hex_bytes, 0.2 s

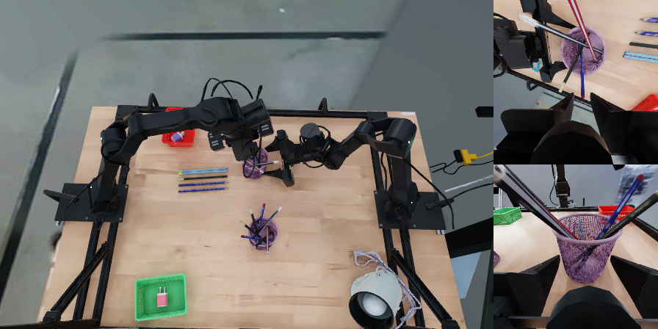R 74 985 442, -93 35 -7, -7 3 100, 76. L 11 875 480, 26 92 31, -93 32 -16, 24. Camera 1036, 1 92 40, 100 -2 0

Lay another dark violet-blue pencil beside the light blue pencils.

8008008008008008008B080080988780381B7E8B12
